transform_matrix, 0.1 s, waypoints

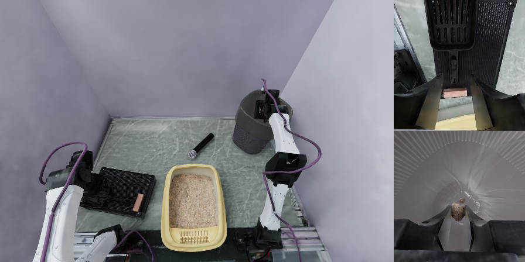R 583 -390 217, 74 -12 -66, -15 -99 2, 24. L 173 380 186, 16 38 -91, 98 -17 10, 45. Camera -50 -2 858, 63 -4 -78, -3 -100 3
right matrix: 0.650 -0.150 0.745 0.583 -0.086 -0.989 -0.123 -0.390 0.755 0.016 -0.656 0.217; gripper: 0.024
left matrix: 0.115 0.980 0.163 0.173 0.908 -0.170 0.382 0.380 0.402 0.104 -0.910 0.186; gripper: 0.045

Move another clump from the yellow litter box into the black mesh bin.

right matrix: 0.657 -0.147 0.739 0.584 -0.099 -0.989 -0.109 -0.392 0.747 -0.001 -0.664 0.215; gripper: 0.000
left matrix: 0.123 0.978 0.167 0.173 0.908 -0.179 0.378 0.379 0.400 0.106 -0.911 0.186
